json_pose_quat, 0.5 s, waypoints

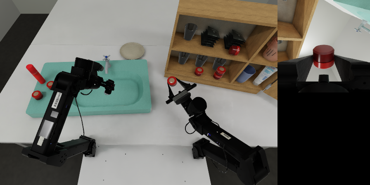R 294 -140 189, 86 48 16, -39 82 -42, 47. L 245 183 240, 53 -40 -75, 48 87 -11, 68. Camera -193 29 837, 54 1 -84, 1 -100 0
{"right": {"position": [0.294, -0.140, 0.189], "rotation": [0.760, -0.299, 0.577, 0.027], "gripper": 0.047}, "left": {"position": [0.245, 0.183, 0.240], "rotation": [0.327, 0.215, 0.909, -0.141], "gripper": 0.068}}

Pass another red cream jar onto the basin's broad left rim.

{"right": {"position": [0.262, -0.016, 0.227], "rotation": [0.746, -0.476, 0.463, 0.039], "gripper": 0.035}, "left": {"position": [0.244, 0.063, 0.276], "rotation": [0.384, 0.350, 0.838, -0.167]}}
